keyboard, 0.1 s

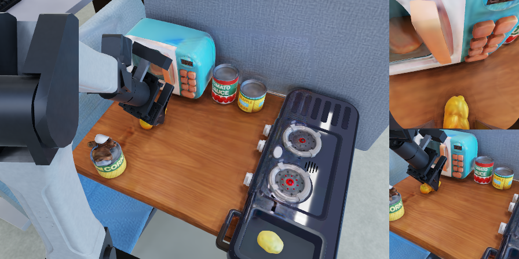R -109 561 479, 38 77 52, 81 -1 -58, 61. Camera 577, 0 79 61, 100 0 0

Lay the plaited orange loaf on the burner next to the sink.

-
